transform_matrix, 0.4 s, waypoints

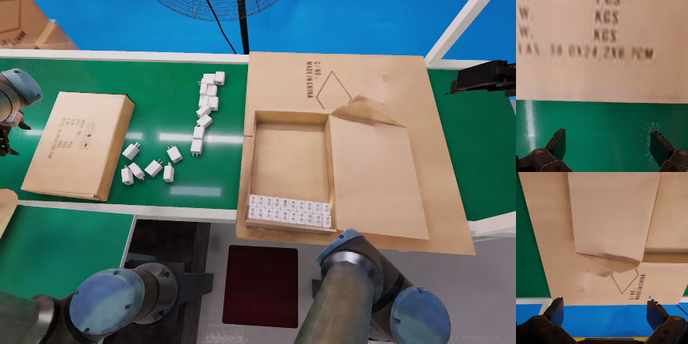R 377 -356 427, 48 2 -87, -1 100 2, 88. L 412 783 87, -1 17 -98, -100 -4 0, 88. Camera 70 -6 778, 37 4 -93, 6 -100 -2
right matrix: -0.875 -0.007 0.485 0.377 0.005 1.000 0.024 -0.356 -0.485 0.023 -0.874 0.427; gripper: 0.088
left matrix: 0.034 -0.999 -0.009 0.412 -0.984 -0.035 0.175 0.783 -0.175 0.003 -0.985 0.087; gripper: 0.088

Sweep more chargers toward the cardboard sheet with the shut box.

left matrix: 0.014 -1.000 -0.005 0.412 -0.984 -0.014 0.175 0.784 -0.175 0.002 -0.985 0.059
